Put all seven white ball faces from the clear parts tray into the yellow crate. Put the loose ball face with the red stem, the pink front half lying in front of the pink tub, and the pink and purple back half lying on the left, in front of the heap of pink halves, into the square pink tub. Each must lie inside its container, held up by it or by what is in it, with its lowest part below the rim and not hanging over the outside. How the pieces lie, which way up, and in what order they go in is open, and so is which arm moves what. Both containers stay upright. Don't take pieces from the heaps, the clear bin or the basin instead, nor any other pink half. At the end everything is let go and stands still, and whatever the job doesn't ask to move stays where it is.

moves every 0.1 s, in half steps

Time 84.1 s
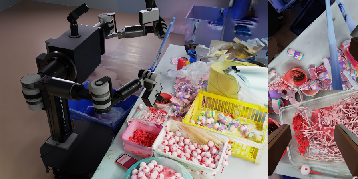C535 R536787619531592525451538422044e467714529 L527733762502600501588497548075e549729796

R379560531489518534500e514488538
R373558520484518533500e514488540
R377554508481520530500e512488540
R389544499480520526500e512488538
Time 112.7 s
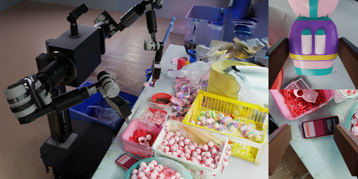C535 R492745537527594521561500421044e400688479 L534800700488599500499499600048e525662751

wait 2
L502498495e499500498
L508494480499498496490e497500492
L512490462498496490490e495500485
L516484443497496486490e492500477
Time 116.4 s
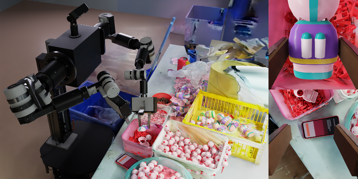C535 R492745537527594521561500421044e400688479 L516795577502581441407523529048e521725705

L500542489500484517490e491550493
L497516497500494506490e494518496
hold
hold
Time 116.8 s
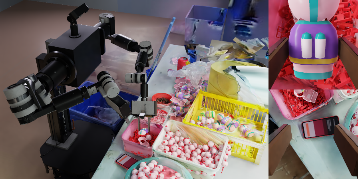C535 R492745537527594521561500421044e400688479 L516798576500581441405518524048e520731704

hold
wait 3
L500510500
L502518499
L502520499
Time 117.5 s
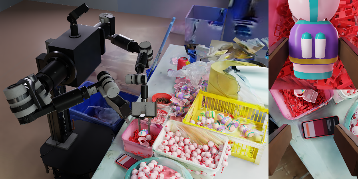C535 R492745537527594521561500421044e400688479 L516801576500581441405518524048e520732704

L500518500
L500516500
L500510500
L498502501500500500514
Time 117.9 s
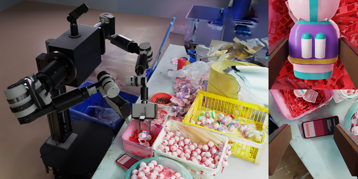C535 R492745537527594521561500421044e400688479 L516803576500581441405518524052e519734704

L500500500500500500513
hold
hold
hold
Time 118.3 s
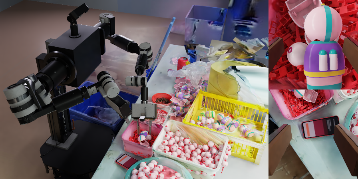C535 R492745537527594521561500421044e400688479 L516803576500581441405518524061e519734704

hold
L500488500
L500476500
L500472500
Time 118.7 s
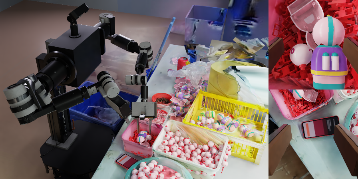C535 R492745537527594521561500421044e400688479 L516800576500581441405518525061e519732704

L500472500
L500476500
L502488499
hold
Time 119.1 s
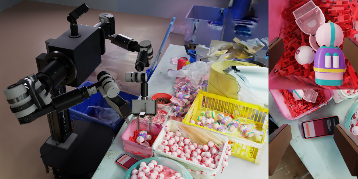C535 R492745537527594521561500421044e400688479 L516796576500581441405518524061e520729704

hold
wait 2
L493478498501504496500e499482498
L475426494496514484500e500440500
L451380494494524470500e499398503
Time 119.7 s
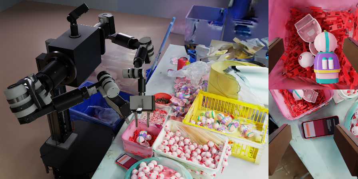C535 R492745537527594521561500421044e400688479 L513789575502580440407524529061e520724704

L439368503494528466500e489380506
L442388510497526467500e484388508
L464432511498516477500e485426505
L487474505499506492500e494472502
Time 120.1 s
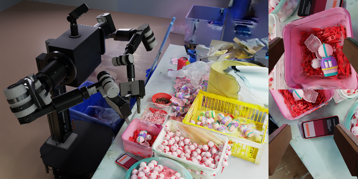C535 R492745537527594521561500421044e400688479 L502766577508577437422544544061e517702705

L500496500
hold
hold
hold
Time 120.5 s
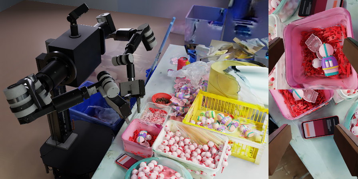C535 R492745537527594521561500421044e400688479 L502766577508577437422545544061e517701705

hold
hold
hold
hold
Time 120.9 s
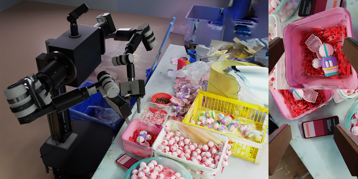C535 R492745537527594521561500421044e400688479 L502766577508577437422545544061e517701705

hold
hold
hold
hold
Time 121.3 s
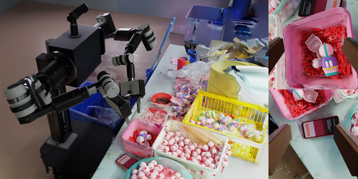C535 R492745537527594521561500421044e400688479 L502766577508577437422545544061e517701705

hold
hold
hold
hold
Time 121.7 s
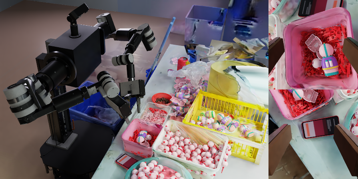C535 R492745537527594521561500421044e400688479 L502766577508577437422545544061e517701705

done
